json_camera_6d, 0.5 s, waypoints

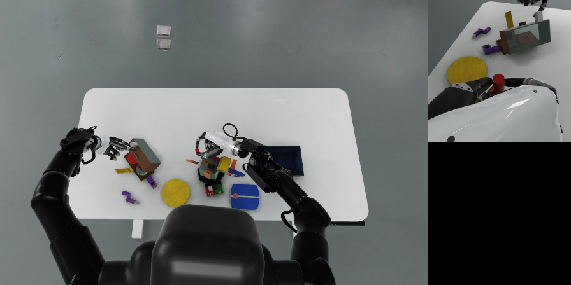R -65 31 1159, -83 41 38, -25 -88 40, 13, tips -19 119 200, -20 160 220, -32 110 174, -53 115 167, -72 125 156. L -313 22 1190, 87 14 47, -43 -21 87, 45, tips 30 109 190, 32 188 200, 39 126 149, 60 131 142, 82 135 135. Camera 1221, -2 -40 -92
{"right": {"position": [-0.065, 0.031, 1.159], "rotation": [-0.500, -0.235, -0.834, -0.253, -0.881, 0.400], "gripper": 0.013, "thumb": [-0.019, 0.119, 0.200], "index": [-0.020, 0.160, 0.220], "middle": [-0.032, 0.110, 0.174], "ring": [-0.053, 0.115, 0.167], "little": [-0.072, 0.125, 0.156]}, "left": {"position": [-0.313, 0.022, 1.190], "rotation": [-0.219, 0.967, 0.128, -0.435, -0.214, 0.875], "gripper": 0.045, "thumb": [0.030, 0.109, 0.190], "index": [0.032, 0.188, 0.200], "middle": [0.039, 0.126, 0.149], "ring": [0.060, 0.131, 0.142], "little": [0.082, 0.135, 0.135]}}

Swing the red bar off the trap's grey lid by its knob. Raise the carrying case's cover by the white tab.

{"right": {"position": [-0.058, 0.026, 1.162], "rotation": [-0.503, -0.236, -0.832, -0.250, -0.881, 0.401], "gripper": 0.000, "thumb": [-0.019, 0.119, 0.200], "index": [-0.020, 0.160, 0.220], "middle": [-0.032, 0.110, 0.174], "ring": [-0.053, 0.115, 0.167], "little": [-0.072, 0.125, 0.156]}, "left": {"position": [-0.287, 0.001, 1.195], "rotation": [-0.223, 0.966, 0.132, -0.434, -0.220, 0.874], "gripper": 0.050, "thumb": [0.030, 0.109, 0.190], "index": [0.032, 0.187, 0.200], "middle": [0.039, 0.126, 0.149], "ring": [0.060, 0.131, 0.142], "little": [0.082, 0.135, 0.135]}}
